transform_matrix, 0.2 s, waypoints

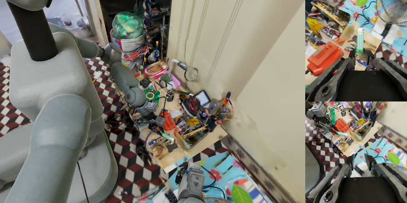R 305 -406 256, 42 44 -80, 72 -69 0, 32. L 339 -159 128, 30 -47 -83, -83 -56 2, 22. Camera 92 -487 955, 30 54 -79, 88 -47 1
right matrix: 0.551 0.723 0.416 0.305 0.576 -0.690 0.437 -0.406 0.604 -0.001 -0.797 0.256; gripper: 0.032
left matrix: 0.478 -0.826 0.297 0.339 -0.683 -0.563 -0.466 -0.159 0.553 0.020 -0.833 0.128; gripper: 0.022

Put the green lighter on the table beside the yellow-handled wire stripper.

right matrix: 0.551 0.723 0.416 0.305 0.576 -0.690 0.437 -0.406 0.604 -0.002 -0.797 0.256; gripper: 0.034
left matrix: 0.469 -0.835 0.287 0.343 -0.689 -0.549 -0.473 -0.190 0.552 0.024 -0.833 0.114; gripper: 0.000
